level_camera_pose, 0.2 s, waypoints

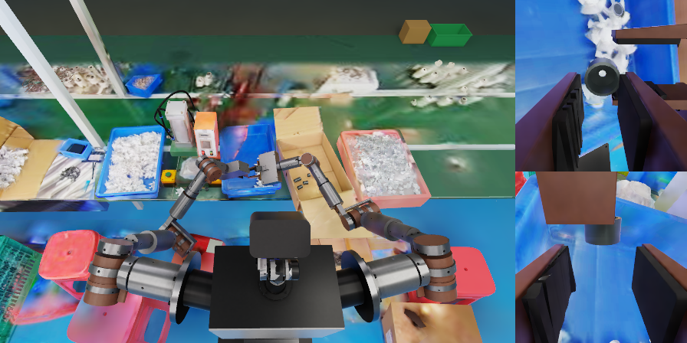R -24 1139 739, -86 51 8, -10 -31 95, 32. L -60 1123 720, 51 80 31, 85 -52 -7, 19. Camera 1273, 0 84 55, 100 -1 0
R494785435414551508490469595032 L485781430551580531585448493019

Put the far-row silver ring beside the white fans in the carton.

R492785434414551507489469594027 L484780431552579532585448492012
